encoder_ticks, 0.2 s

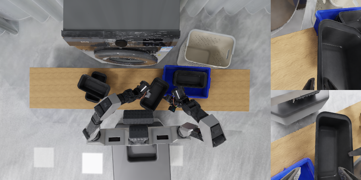R joints 27 72 -45 30 9 -125, 210 -210 552, 6 36 -93, 50 79 34, 51. L joints -58 123 -88 15 9 -19, 279 -79 474, 14 -44 -89, -51 -80 32, 8. Camera 298 -15 1600, -1 2 -100, -4 -100 -2
2351,2869,1531,2394,2147,621,51,1391,3443,1046,2222,2147,1832,8

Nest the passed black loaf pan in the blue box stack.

2351,2869,1531,2394,2146,622,52,1383,3434,1042,2220,2145,1828,0
